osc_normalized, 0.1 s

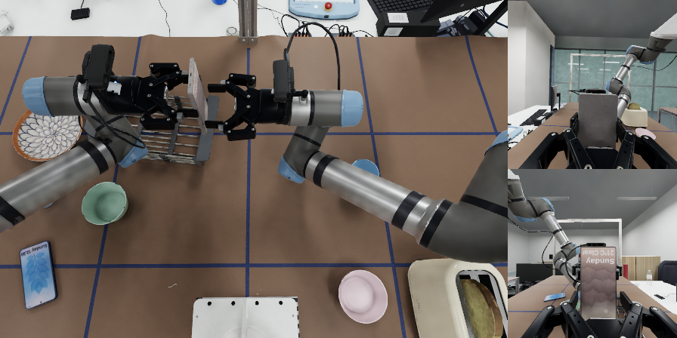R 517 76 286, 2 100 0, 100 -2 -1, 87. L 517 87 322, -1 -100 0, -100 1 1, 77. Camera 188 -17 791, 35 -1 -94, -1 -100 1

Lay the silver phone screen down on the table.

[-0.015, -0.126, 0.007, -0.045, 0.112, -0.049, -1.00, 0.007, -0.005, -0.050, 0.066, -0.042, 0.028, 0.17]
